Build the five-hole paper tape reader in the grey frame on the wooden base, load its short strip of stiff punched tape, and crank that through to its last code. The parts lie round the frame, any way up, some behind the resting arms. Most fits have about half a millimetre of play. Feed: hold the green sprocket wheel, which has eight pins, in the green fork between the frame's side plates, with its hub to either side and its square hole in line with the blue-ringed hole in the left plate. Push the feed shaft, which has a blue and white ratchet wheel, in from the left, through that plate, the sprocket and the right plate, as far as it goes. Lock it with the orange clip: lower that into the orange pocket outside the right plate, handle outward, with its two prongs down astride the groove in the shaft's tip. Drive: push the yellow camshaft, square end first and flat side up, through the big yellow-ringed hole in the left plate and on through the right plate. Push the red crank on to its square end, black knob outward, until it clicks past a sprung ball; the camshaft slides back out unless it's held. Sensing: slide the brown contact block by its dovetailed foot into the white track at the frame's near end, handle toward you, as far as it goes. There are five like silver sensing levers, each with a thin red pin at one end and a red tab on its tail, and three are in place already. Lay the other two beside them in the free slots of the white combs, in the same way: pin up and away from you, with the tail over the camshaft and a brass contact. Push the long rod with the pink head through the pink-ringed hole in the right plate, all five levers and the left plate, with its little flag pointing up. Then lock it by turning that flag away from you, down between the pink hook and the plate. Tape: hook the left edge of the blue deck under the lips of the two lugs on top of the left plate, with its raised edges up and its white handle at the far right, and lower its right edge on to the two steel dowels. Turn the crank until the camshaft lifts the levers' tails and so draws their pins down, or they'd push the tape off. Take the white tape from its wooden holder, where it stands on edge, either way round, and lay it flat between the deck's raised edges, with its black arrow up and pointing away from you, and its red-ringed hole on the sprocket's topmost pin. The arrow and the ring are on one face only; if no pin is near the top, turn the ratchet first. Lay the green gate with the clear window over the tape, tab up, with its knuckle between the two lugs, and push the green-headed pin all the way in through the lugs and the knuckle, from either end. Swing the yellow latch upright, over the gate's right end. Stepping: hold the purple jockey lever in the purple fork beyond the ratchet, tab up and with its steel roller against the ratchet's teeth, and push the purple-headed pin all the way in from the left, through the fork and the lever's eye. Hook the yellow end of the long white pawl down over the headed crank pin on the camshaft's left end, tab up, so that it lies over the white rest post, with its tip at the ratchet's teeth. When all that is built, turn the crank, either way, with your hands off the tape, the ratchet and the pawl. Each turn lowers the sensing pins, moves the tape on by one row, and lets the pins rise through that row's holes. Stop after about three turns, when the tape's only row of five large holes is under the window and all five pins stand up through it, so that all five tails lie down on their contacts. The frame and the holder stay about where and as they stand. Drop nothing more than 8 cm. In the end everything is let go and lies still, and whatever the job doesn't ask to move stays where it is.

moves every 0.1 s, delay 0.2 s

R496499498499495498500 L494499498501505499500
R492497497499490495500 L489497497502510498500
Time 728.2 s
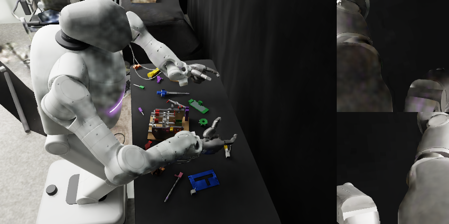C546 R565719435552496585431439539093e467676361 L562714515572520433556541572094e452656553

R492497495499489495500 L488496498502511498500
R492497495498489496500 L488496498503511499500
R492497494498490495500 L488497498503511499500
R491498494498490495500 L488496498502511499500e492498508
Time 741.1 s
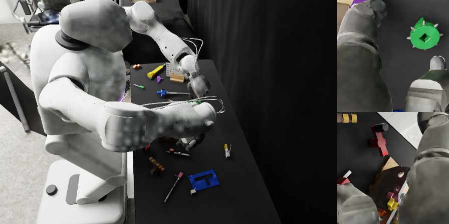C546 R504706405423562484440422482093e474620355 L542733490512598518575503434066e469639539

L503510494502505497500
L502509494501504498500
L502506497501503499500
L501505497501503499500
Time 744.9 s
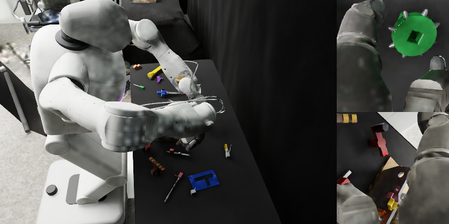C546 R504706405423562484440422482093e474620355 L548750477537589527559499420066e473651521

L501503498502500498500
L501503498502500498500
L502502498
L501503499
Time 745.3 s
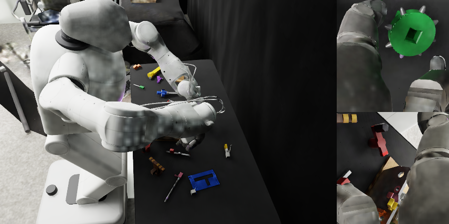C546 R504706405423562484440422482093e474620355 L549751476540587529559499419066e473652519

L500504500e502499494
L499504499e502498494
L501502498
L500503500
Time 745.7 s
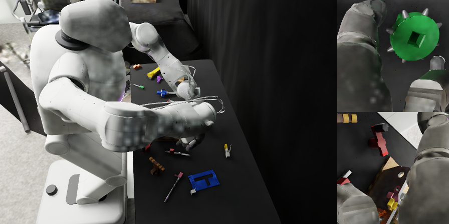C546 R504706405423562484440422482093e474620355 L549753476541586530559500419066e474652517

L499504500
L500504499
L500503499
L499502500
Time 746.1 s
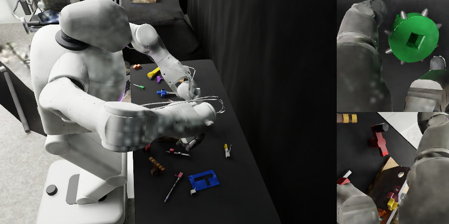C546 R504706405423562484440422482093e474620355 L549754476541586530559500419066e473653516

hold
hold
L500500500500500500460
L500500500500500500460
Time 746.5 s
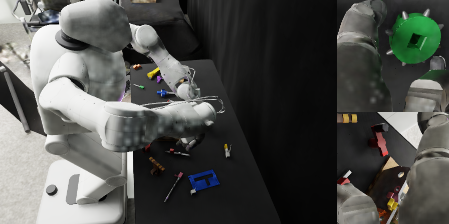C546 R504706405423562484440422482093e474620355 L549754476541586530559500419066e473653516

L500500500500500500462
L500500499500500500463
L500500499500500500463
hold
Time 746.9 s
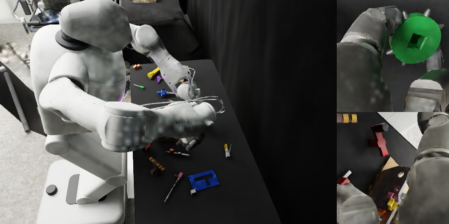C546 R504706405423562484440422482093e474620355 L549754476541586530559500419040e473653516

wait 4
R502498505500499498500 L499494500499499500490
R504495510500498496500 L497489499498498501490
R504494511500498495500e502483512 L498486500498497502490
R504495511500498495500e502479515 L498486500498497502490
R504494511499497495500 L498486500498497501490
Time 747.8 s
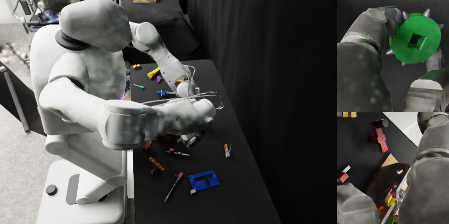C546 R506704408427566482437425481093e474617357 L548751475539588529561499421040e474650519

R503494511499497496500 L497486500498497501490
R503496508500498497500 L498489500498497501490
R503496509500498496460e500486512 L498492500497497502490
R504495511500498495460e500483515 L496494499497496503490
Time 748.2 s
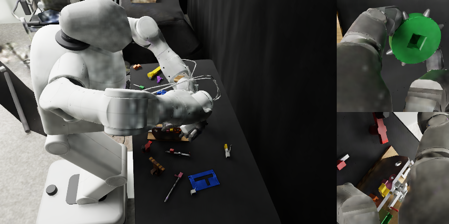C546 R507702412431570479433428480093e475611362 L546746475536589528564498423040e474646522

R504494512500497495478 L496494499497495502490
R504494512500497495493 L496493498497496502490
R504494512500498495500 L496493499497496503490
R504494512500498495500 L496493499496495503490
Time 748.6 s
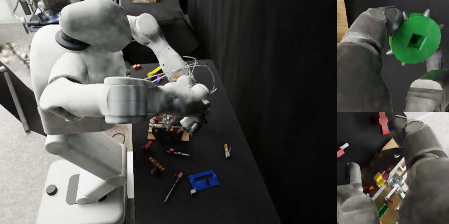C546 R509700416437574477429433477046e475607366 L545743474531591526568497427040e474645525

R503497507500498497500e500491510 L498496500498497502490
R502497507500498498500e499490510 L498496500498498501490
R503494511501498496500 L496495498497496502490
R504494512501498495500 L497494499497495503490
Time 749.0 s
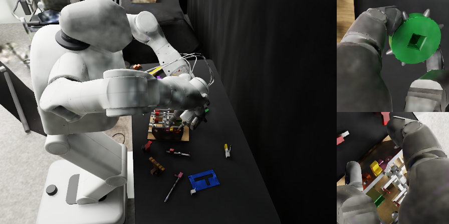C546 R510698421443578474426437475045e475604369 L543741473527594523572496431040e473643527

R504494512500498495500 L497494499497496503490
R504494512500498495500 L496495499497496503490
R504495512500497496500 L496495498497496503490
R503496508500498497500 L498496499498497502490
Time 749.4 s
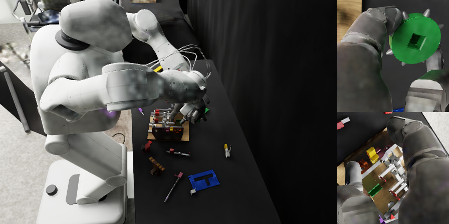C546 R512695426450582473422444472045e475602372 L541739473521596520577497436040e473643529

R503496508500499497500 L498496500498497501490
R504495511501498496500 L497495499497496502490
R504494512501497495500 L497495499497496503490
R504494512500498495500 L497495499497496503490
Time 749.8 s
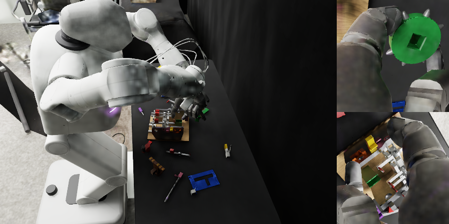C546 R513693430455585472420448469045e475600374 L540737472517597517580497440040e472642531

R504495512500498495500 L497494499497496503490
R504495512501497496500 L497494498497496502490
R503495509501498497500 L498496499498496502490
R503495509500499496500 L498497499498496502490
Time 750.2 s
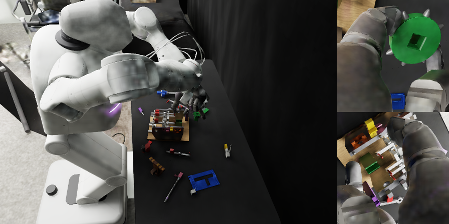C546 R515691435462588471418454466045e475599377 L538734471512598514584497445040e472642533

R504495511500498496500 L497496499497496502490
R504495512501497496500e502502501 L496496499497496503490
R504494512501498496500e502503500 L497496499497496503490
R503495511501498496500 L497495499497497503490
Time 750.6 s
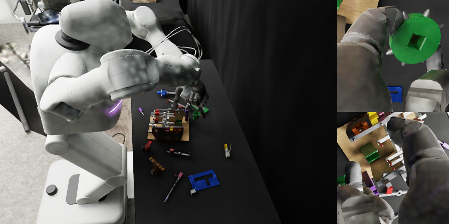C546 R517689440469590471416459463045e475598379 L537733471508599511587499450040e471641534

R503495512501498495500 L497495499497496503490
R504495511501498496500 L497496499497496502490
R502497506 L495494498496494504490
L493491496494491507490
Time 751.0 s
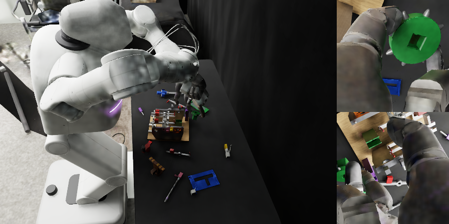C546 R519686445475593471415465461045e475598380 L536731470503600506589500455040e470641536

L494491497494492506490
L493491498494492506490
L492490497493490508490
L495492498494492506490
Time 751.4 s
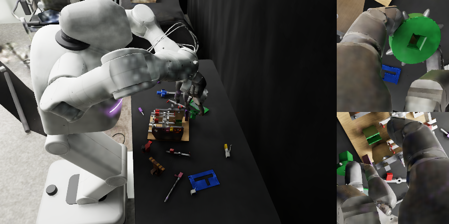C546 R519686445476593471415465460045e475598380 L533727468493600497594505467040e469641539

L495492498494492506490
L492490496493490508490
Re502505496 L494493497495493506490
Re502505496 L495493498495493506490
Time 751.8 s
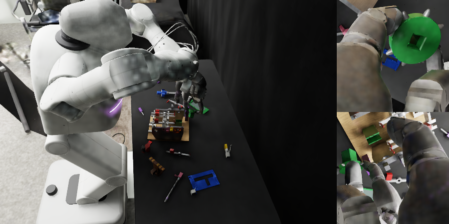C546 R519686445476593471415465460045e475598380 L530723467484597485597513479040e467642542

L493490496492490509490
L495493498494493506490
L495494498495493506490
L494490496493489509490
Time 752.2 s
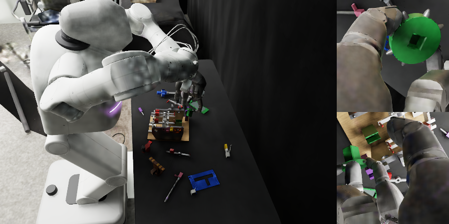C546 R519686445476593471415465460045e476599379 L528719465476594475597521488040e465643544

L496494498495493506490
L495494498494493507490
L493490495492489510490
L496494498495494506490
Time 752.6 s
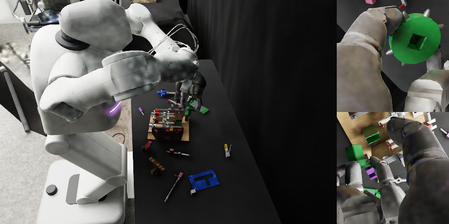C546 R519686445476593471415465460045e476599379 L525716464470587462595532499040e464644546

L496495498495494506490
L494491496492490510490e498495504
L494490496491489511490e498494505
L496490496491488510490
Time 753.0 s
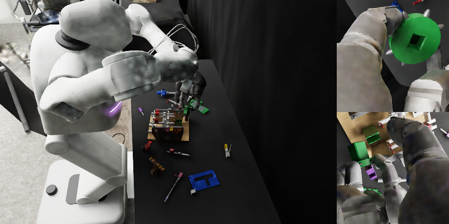C546 R519686445476593471415465460045e476599379 L523713462465580451590542506040e462645548

L495491496491488511490
L495492496491489512490
L496492496491490511490e498494504
L495492496491490511490e499491504
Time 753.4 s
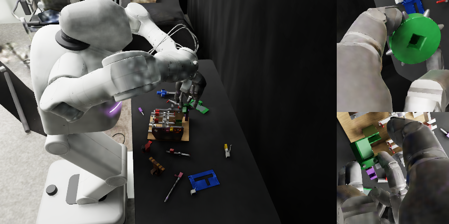C546 R519686445476593471415465460045e476599379 L521708460463564433578561514040e460644550

L497490496491489511490
L496493497491490511490
L498497498495494506490
L498497498495494506490e502491501
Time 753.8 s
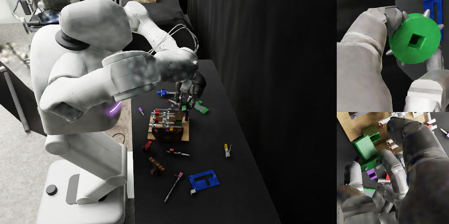C546 R519686445476593471415465460045e476599379 L519705458465547419564575516040e459643552

L497494497492492509490e501490502
L500494499495494506490
L499496498495495507490
L498496497493493508490
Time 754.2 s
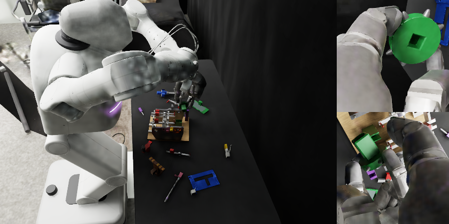C546 R519686445476593471415465460045e476599379 L518703457468537413555582515040e459641553

L498497498494493507490e500494501
L499497498494494507490e502491500
L501494497494494507490
L499496497494495507490
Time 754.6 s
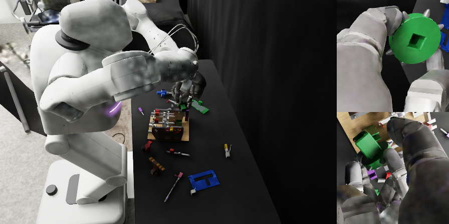C546 R519686445476593471415465460045e476599379 L517702456474525407543590511040e458641553

L499498499496496505490
L499499499496496505490
L499498498495495506490e501495500
L499498498494494507490e502493500
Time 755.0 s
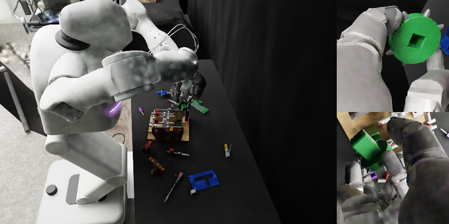C546 R519686445476593471415465460045e476599379 L517701455478515404534594507040e458641554

L500496498495496505490
L500498498495495506490
L500498497493493508490
L500498498493494507490
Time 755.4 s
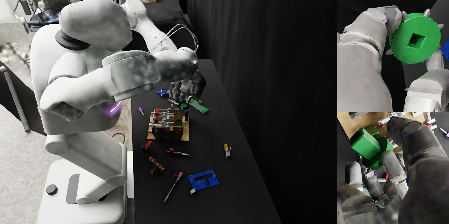C546 R519686445476593471415465460045e476599379 L517700454485505401524597502040e458641554

L501499499493494507490
Re502504497 L502501498493493509490e501501499
Re502504497 L502501498494494508490e502500498
L502499499497498503490
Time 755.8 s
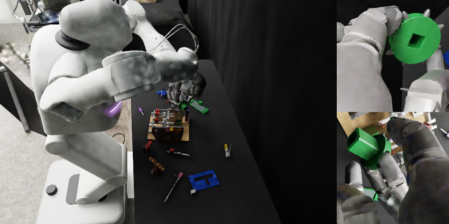C546 R519686445476593471415465460045e476599379 L517700454496493400511599493040e457643554

hold
hold
hold
hold
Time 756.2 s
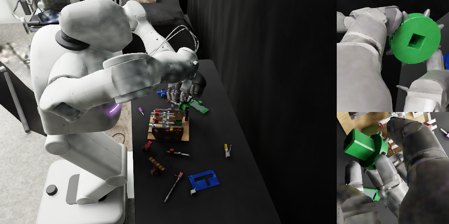C546 R519686445476593471415465460045e477601379 L518700453498491400509599491040e457643554

R501505502499500500493
R503510505499500500493
R503511505
R503509504
R503508504
R502508504
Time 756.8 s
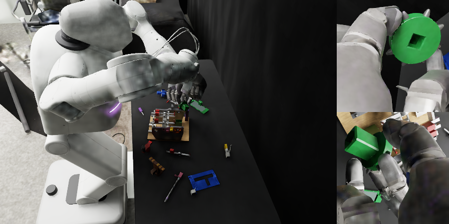C546 R520690447476592471415465460038e478602381 L518700453498491400509599490040e457643554

R501505503
R501505502499499501500
R501506502
R500506502
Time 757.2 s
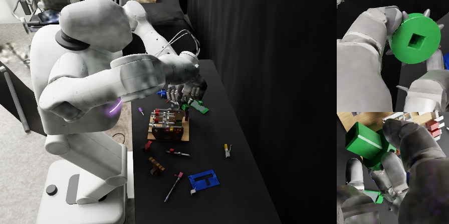C546 R521693448475592470415465460038e480604383 L518700453498491400509599490040e457643554

R501505501
R501505501
R500505502
R500504502
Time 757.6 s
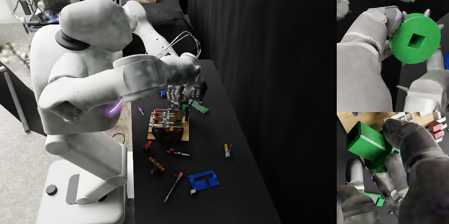C546 R521695449475592470416464460038e481605384 L518700453498491400509599490040e457643554

R501503501
R501503501
R500502501
R500502500
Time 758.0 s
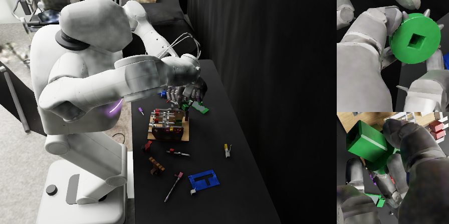C546 R521697449475592470416464460038e481606385 L518700453498491400509599490040e457643554

R500503500
R500504500
R500504500
R499504500
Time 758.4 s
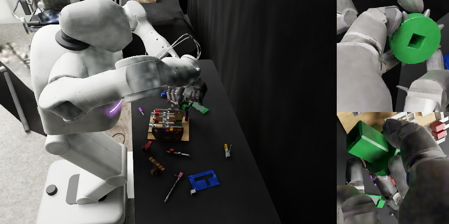C546 R521698449475592470416464460037e482606385 L518700453498491400509599490040e457643554

R499504500
R500503499
R500503499
hold
